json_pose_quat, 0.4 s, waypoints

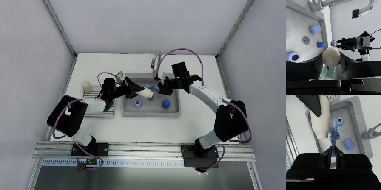R 311 -81 153, 22 72 -66, 96 -27 2, 11. L 307 29 169, 50 -85 -18, -7 -25 97, 52. Camera -169 15 931, 50 0 -86, 1 -100 1
{"right": {"position": [0.311, -0.081, 0.153], "rotation": [0.242, -0.724, -0.552, -0.335], "gripper": 0.011}, "left": {"position": [0.307, 0.029, 0.169], "rotation": [0.599, 0.756, 0.133, 0.228], "gripper": 0.052}}

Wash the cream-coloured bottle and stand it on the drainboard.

{"right": {"position": [0.261, -0.139, 0.134], "rotation": [0.226, -0.758, -0.514, -0.332], "gripper": 0.000}, "left": {"gripper": 0.010}}
